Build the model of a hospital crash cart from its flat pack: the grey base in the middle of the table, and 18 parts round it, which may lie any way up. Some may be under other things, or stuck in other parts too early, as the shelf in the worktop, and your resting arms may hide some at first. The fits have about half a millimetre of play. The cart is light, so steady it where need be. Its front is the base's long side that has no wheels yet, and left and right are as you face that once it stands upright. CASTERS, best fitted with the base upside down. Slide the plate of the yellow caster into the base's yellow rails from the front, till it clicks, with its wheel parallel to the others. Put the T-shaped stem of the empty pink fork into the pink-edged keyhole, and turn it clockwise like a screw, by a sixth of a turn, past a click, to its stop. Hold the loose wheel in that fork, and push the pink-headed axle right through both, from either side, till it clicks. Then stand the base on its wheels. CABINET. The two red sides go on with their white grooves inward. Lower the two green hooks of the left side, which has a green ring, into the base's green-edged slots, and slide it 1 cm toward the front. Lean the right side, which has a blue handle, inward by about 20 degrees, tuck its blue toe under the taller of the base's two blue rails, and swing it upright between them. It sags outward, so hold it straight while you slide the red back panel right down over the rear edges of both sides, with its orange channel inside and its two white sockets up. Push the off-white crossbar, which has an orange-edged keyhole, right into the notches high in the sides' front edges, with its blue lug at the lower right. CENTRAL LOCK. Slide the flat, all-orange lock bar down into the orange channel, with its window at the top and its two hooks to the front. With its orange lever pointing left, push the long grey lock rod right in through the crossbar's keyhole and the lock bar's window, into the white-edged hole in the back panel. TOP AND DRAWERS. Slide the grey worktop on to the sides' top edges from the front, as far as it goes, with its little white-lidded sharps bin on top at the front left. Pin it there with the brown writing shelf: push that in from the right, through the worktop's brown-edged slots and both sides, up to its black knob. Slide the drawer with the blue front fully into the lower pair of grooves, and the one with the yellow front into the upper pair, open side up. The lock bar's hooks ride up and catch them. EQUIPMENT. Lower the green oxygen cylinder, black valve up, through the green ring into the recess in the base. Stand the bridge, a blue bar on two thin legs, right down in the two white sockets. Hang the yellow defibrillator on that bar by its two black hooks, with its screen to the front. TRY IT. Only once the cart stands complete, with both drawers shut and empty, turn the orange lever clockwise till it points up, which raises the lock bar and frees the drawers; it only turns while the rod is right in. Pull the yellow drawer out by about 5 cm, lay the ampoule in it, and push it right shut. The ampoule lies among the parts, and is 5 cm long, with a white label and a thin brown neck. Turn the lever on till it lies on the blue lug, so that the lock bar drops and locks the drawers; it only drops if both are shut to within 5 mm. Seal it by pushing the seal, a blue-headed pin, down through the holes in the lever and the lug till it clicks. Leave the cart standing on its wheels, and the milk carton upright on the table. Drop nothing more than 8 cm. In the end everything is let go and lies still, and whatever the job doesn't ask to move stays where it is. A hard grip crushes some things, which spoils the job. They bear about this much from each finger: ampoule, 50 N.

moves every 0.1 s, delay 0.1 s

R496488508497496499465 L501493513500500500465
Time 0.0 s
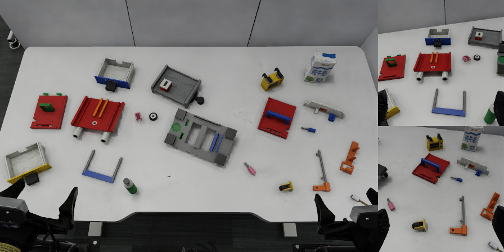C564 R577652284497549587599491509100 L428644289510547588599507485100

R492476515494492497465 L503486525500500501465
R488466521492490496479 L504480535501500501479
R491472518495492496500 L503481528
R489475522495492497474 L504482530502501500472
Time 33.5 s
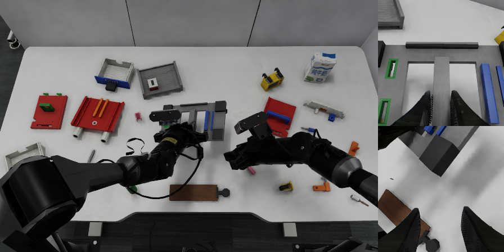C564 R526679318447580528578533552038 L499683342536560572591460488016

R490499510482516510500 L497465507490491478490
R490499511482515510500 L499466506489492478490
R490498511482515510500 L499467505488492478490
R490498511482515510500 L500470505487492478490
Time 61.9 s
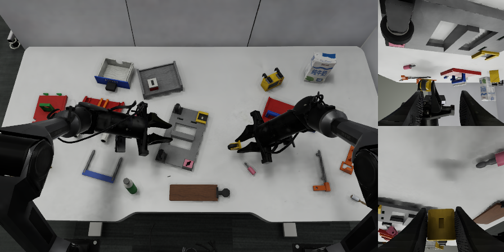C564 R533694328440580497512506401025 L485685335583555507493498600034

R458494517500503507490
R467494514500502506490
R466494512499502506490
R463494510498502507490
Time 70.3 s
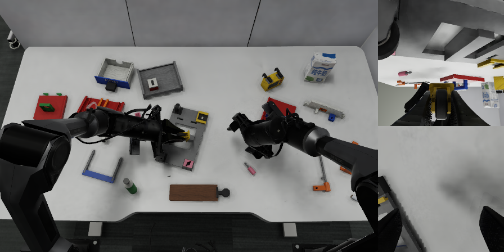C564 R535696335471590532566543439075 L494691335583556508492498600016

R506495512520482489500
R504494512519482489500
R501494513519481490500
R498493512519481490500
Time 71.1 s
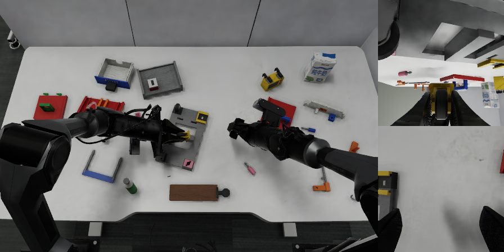C564 R536694340473582551589541481075 L494691335583556508492498600016

R485494508517479493500
R482495507516479494500
R480497505515478494500
R478499502515478494500
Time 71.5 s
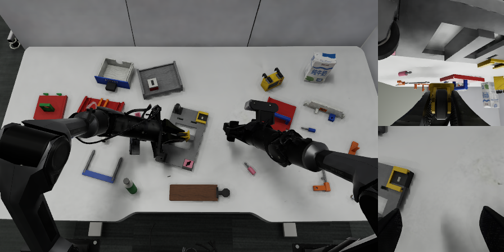C564 R533692342468575558594534507075 L494691335583556508492498600016

R476501500515477495500 L502495502503502500490
R474501498515476495500 L505491504505503500490
R473503496514476496500 L508485507508506500490
R471503494513476496500 L510482507510508500490
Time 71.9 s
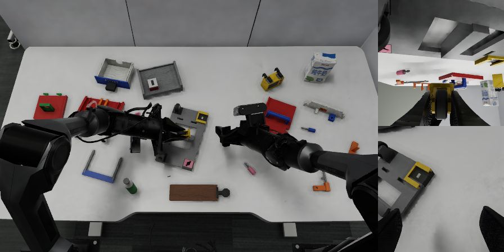C564 R527692342459569560591525533075 L494691336583555508492497600016

R470504492513476497500 L512476508513510501490
R469504489512475498500 L514472508515511501490
R469504486512475499500 L516466509518512501490
R469504483511475500500 L517462510520513501490
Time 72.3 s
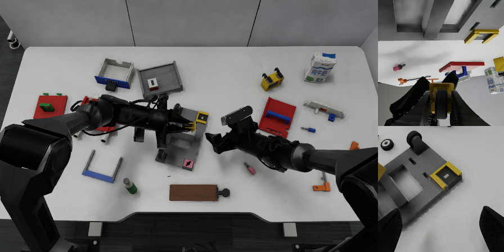C564 R518693340446563556579515559075 L499684340584554508502483598016

R470504481511475500500 L517459509521514502490
R471505479510476501500 L517458508522515502490
R472505475509476502500 L517461506522515504490
R472505472509475503500 L517465504521515505490
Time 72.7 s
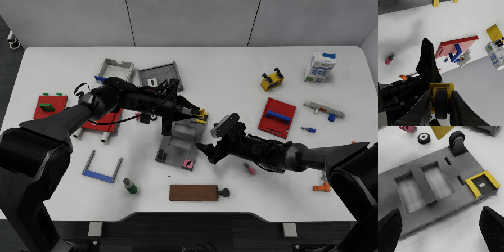C564 R510694335434558547562507578075 L505672344584553507516462591016

R474504472508476503500 L516473501521516507490
R476504472507478503500 L515479499520516508490
R478504475505481504500 L514487498518516509490
R480504478504483504500 L513493498518517511490
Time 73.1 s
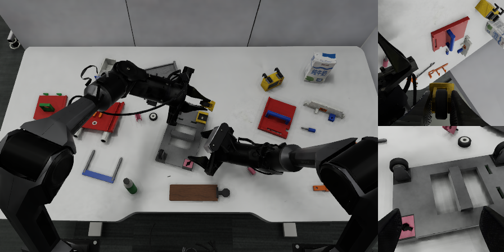C564 R503696328423554535543502590075 L510663346582557505534445577016

R479506485503487504500 L512502499517517512490
R477506492503491503500 L512510499516517514490
R476506498502494503500 L511516499515516515490
R478506501502497503500 L510518500514516515490
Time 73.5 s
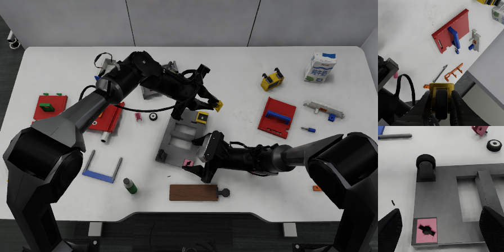C564 R497699323419552526531501595075 L515663345575566501554438558016

R485503502501498503500 L508521501514516516490
R490501502501499503500 L507523502514516516490
R494498502501499503500 L506526503514515517490
R495498501501499503500 L505528504514515517490
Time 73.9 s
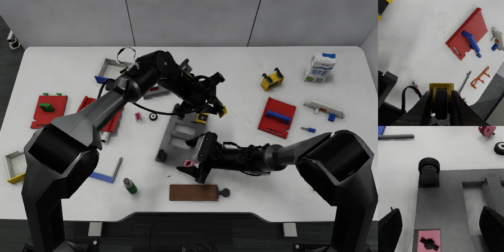C564 R494701324419552525530500595075 L518669345563577498572442538016

R495497501501499503500 L504528505513515517490
R495497500501498503500 L504528506513514517490
R496498500 L503526507513514516490
R498499500 L503525508513513516490
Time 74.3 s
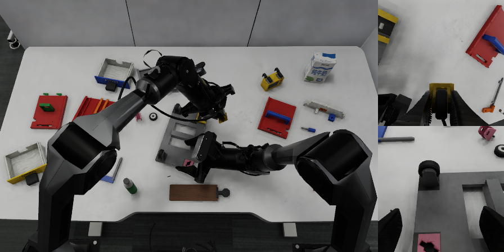C564 R493700324418551525530501596075 L520678345548588499586453518016

L503524509513513516490
L503523510514513516490
L503521511514513516490
L503520512514513516490
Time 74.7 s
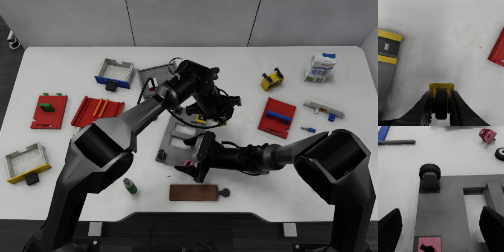C564 R492700324417550525529501596075 L521687347532595505595468500016

L504518513515513516490
L504516513515513516490
L503514514515512515490
L503513514515511514490
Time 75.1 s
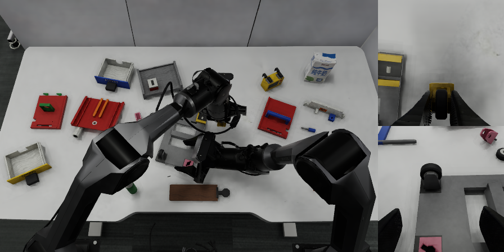C564 R492700324417550525528500596075 L522693350517597514597485483016

L497511513511508510490
L493509511508505506490
L491506510505503502490
L492505509504502501490
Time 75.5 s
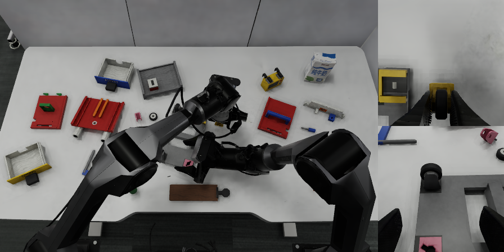C564 R492700324417550524528500596075 L522697352508597522597497474016

L493501510504501500490
L493498511505501499490
L493498511505501499490
L494497511505501499490
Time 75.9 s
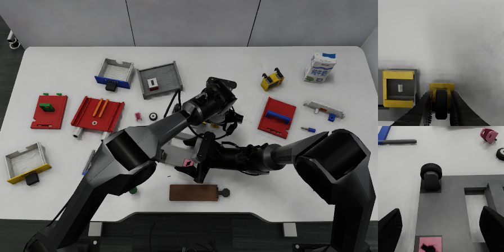C564 R492700324417550524528500596075 L519701353506597522596500473016

L496495510504501499490
L498494509504501499490
L500493508504501498490
L500493507504501498490
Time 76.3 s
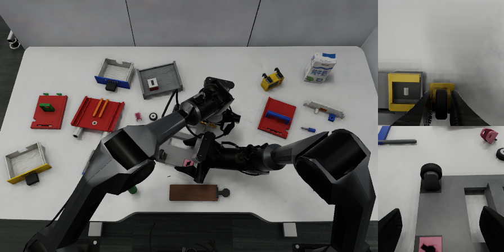C564 R492700324417550524528500596075 L517702353506597522596500473016

L500493507504501498490
L500492507504501499490
L500493506503501499490
L500496504
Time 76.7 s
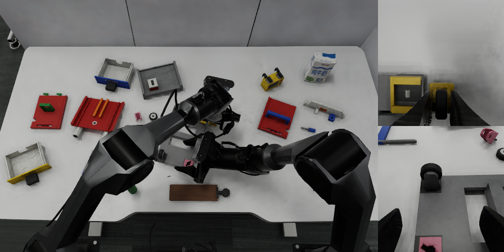C564 R492700324417550524528500596075 L517701354507597524596500473016

L501498502
hold
hold
hold
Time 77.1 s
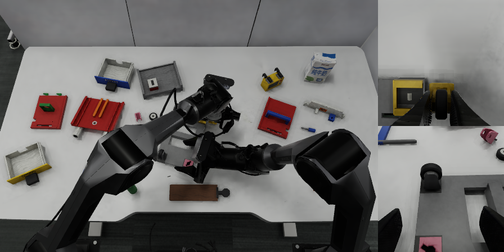C564 R492700324417550524528500596075 L517700355508596526596500472016

R493504502
R488507504
R485508504
R489506502
R491506502
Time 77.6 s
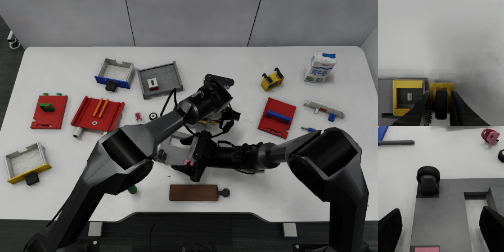C564 R489702325416549524528500596075 L517700355508596526596500472016

R492506502
R491506502501501498500
R492507501
R492507501
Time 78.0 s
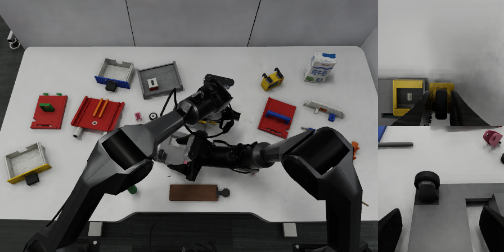C564 R486703326416549525528500596075 L517700355508596526596500472016

R493507502
R494506501
R497504500
R499503499
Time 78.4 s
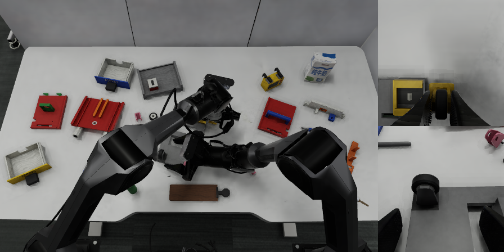C564 R484704327417549525528499596075 L517700355508596526596500472016

R499502499
R499502499
R500502499
R500502499
R500501500500500500460
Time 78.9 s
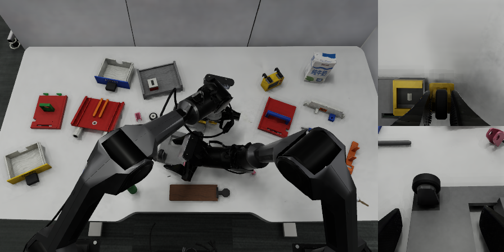C564 R484705327417550525529499596075 L517700355508596526596500472016

R500501500500500500460
R500500500500500500460
R500500500500500500460
R500500500500500500460
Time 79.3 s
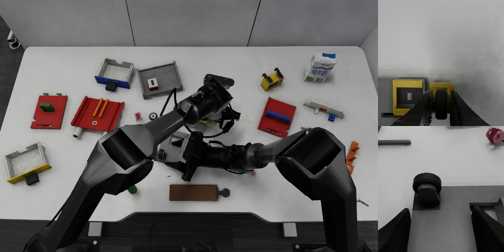C564 R484705327417550525529499596057 L517700355508596526596500472016

R500500500500500500460
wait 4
L499501500
L499502500
L499504499
L499505499
L499504499
L499504499
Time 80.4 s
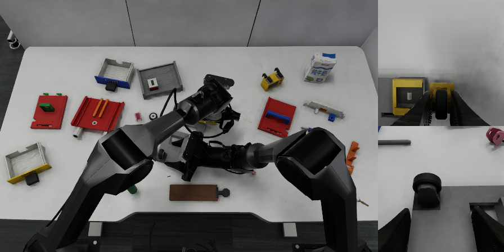C564 R484705327417550525529499596057 L517700355508596526596500472016

L499503500
L499503500
L499502500
L499502500
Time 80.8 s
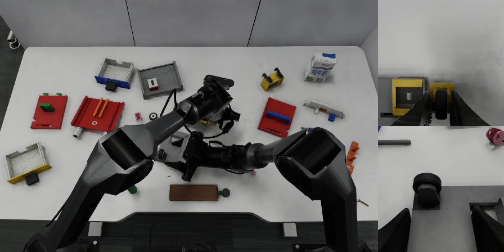C564 R484705327417550525529499596057 L517701355508596525596500472016

hold
hold
hold
hold
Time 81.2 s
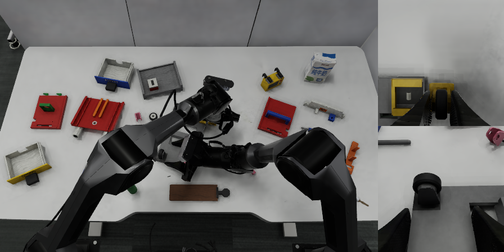C564 R484705327417550525529499596057 L517701355508596525596500472016

hold
L498499501
L498499502
L497499502
L497499502
L496499503501500501490
L496500503
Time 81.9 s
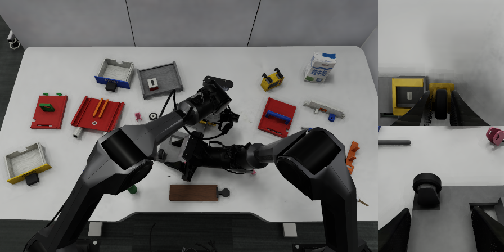C564 R484705327417550525529499596057 L517701355508596525596500472016

L497501503
L498500500
L498498499
L498497501
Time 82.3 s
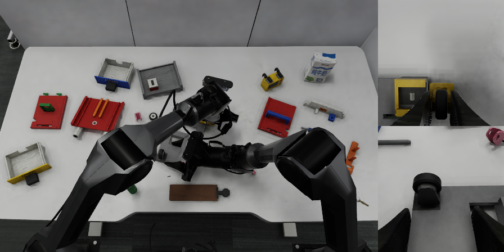C564 R484705327417550525529499596057 L516702355507596526596501471016

L498496504
L499498504
L498500504
L498500504
L498499503
L497499502
L497498502
L497498502
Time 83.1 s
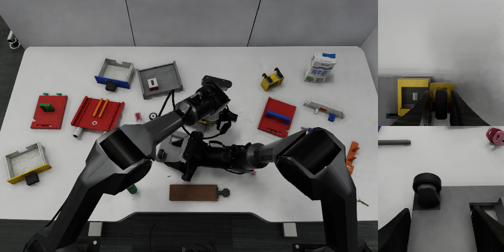C564 R484705327417550525529499596057 L515701355507596526596501471016

L497499502
L497499502
L497499502
L498499501
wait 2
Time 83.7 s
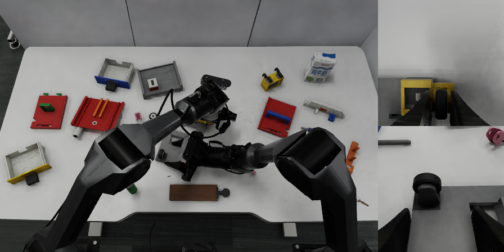C564 R484705327417550525529499596057 L515701356507596527596501471016

hold
R501501501499501500490 L496500501
R503502502 L492501503
R503503502498502500490 L491501503
R504503502497503499490 L490501503500500501490
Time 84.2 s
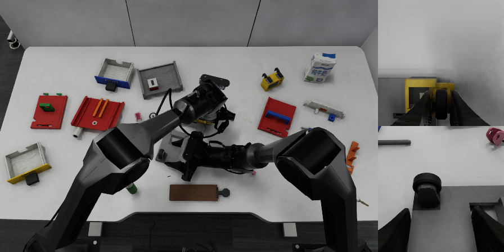C564 R484705327417550525529499596057 L513701356506596526596501471016

R504504502497503499490 L490501503
R504504502497503499490 L489501503
R505504502497503499490 L489502503
R506506503496504499490 L488502504500499502490
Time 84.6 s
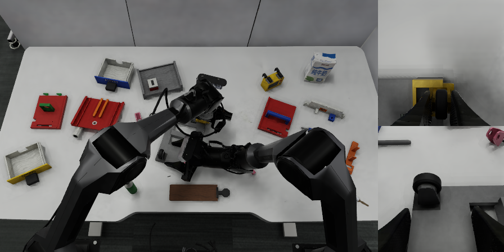C564 R484705326417550525529499596057 L512701357507596527596501470016

R507507504495505499490 L487502505500498503490
R509508505494505499490 L485503506500498504490
R510508505493506498490 L483503506500498504490
R511509506493507498490 L482503507500498505490
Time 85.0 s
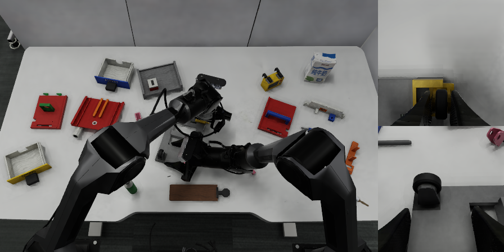C564 R484705326417550525529499596057 L511701357508596527595501470016

R512511507492508498490 L481504507500498505490
R512510506492508498490 L486503505499498504490
R511510506492507498490 L488503504500499504490
R509508504494506498490 L491503503500499502490
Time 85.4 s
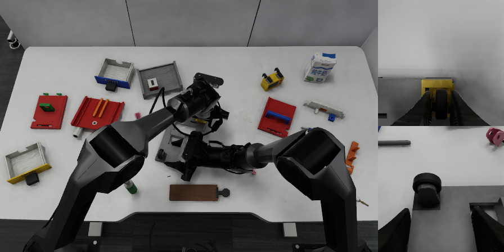C564 R484705327417550525529499596057 L510701357506596527596502471016

R507506502495504499490 L494502503
R505505501496503499490 L495501501500500500490
R505505501496503499490 L495502501
R503503500498502499490 L495501501
R502502499499500500490 L495501501499499500490
R500500498500499500490 L495500501
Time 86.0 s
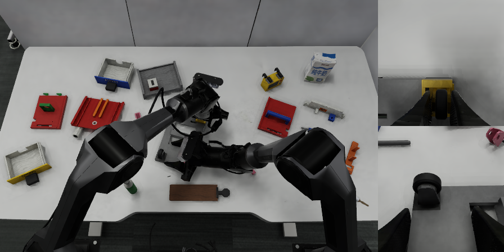C564 R484705327417550525529499596057 L509701357507596527596502471016

L496501501
L496501501
L497501501
hold
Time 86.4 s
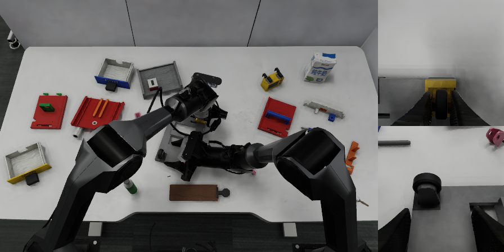C564 R484705327417550525529499596057 L509701358507596527596501471016

hold
hold
R500500499500500500519 L499500500500500500514
R500500499500500500519 L499500500500500500512
R500500499500500500517 L499500500500500500510
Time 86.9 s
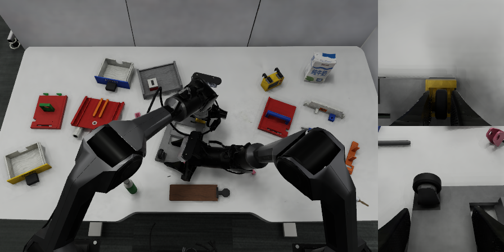C564 R484705327417550525529499596065 L508701358507596527596501472022

hold
L503500498
L503500498
L503500498
R508496498 L502491495
R515492498 L501481492
